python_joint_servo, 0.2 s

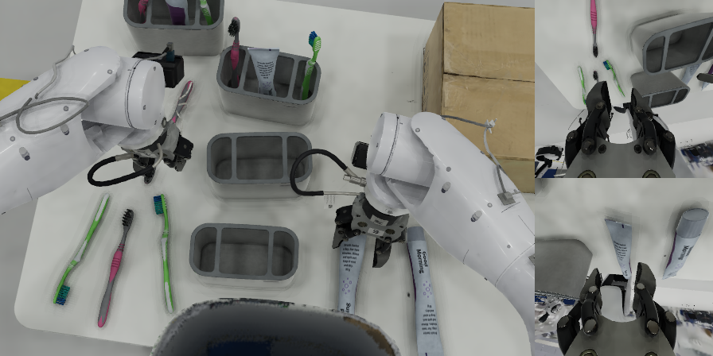R joints -20 -66 8 -66 0 45 82, 386 -109 76, -33 13 -94, -12 -99 -9, 54. L joints 11 -54 -7 -79 -3 35 -73, 462 170 163, -1 -15 -99, -6 -99 15, 33. Camera 143 -5 1283, 27 3 -96, 11 -99 0
right.servo_j([-0.352, -1.144, 0.132, -1.151, -0.006, 0.791, 1.429])
right.gripper.move(0.054)
left.servo_j([0.189, -0.944, -0.117, -1.376, -0.057, 0.610, -1.268])
left.gripper.move(0.033)

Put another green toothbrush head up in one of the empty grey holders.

left.servo_j([0.198, -1.047, -0.076, -1.138, -0.112, 0.630, -1.401])
left.gripper.move(0.034)
